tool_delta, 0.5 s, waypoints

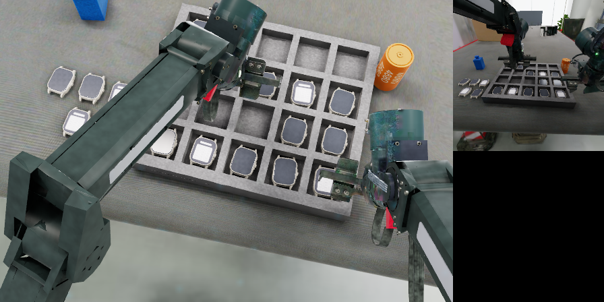R 220 753 221, 8 95 29, -97 0 26, 51. L 5 731 404, 12 90 41, -97 1 25, 40. Camera 803, 0 94 35, 100 0 0

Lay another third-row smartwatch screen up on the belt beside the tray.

R500500505500500499500 L493456507500496499501
